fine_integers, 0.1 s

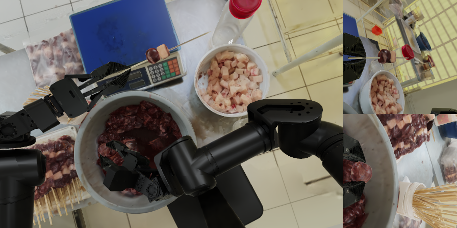R 362 231 119, 62 57 -54, 67 -74 -1, 31. L 506 37 287, 13 -93 -35, -91 3 -42, 3. Camera 327 -6 735, 7 -2 -100, -45 -89 -2
36179,23077,11921,-23208,-8847,-12697,3080,50574,3718,28694,12954,-18020,13646,269

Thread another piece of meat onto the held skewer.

38316,20734,15973,-22507,-9215,-13077,2732,50556,3712,28682,12961,-18014,13644,0
